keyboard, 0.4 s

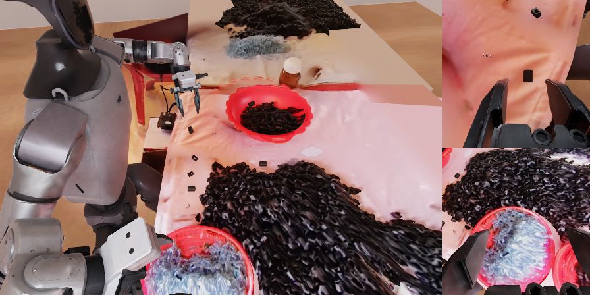R -68 424 159, 73 60 32, 39 1 -92, 81. L -93 551 667, 17 78 -60, -96 -1 -28, 38. Camera 616, 0 73 69, 100 0 0

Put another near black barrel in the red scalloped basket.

L> f5 i1 j1
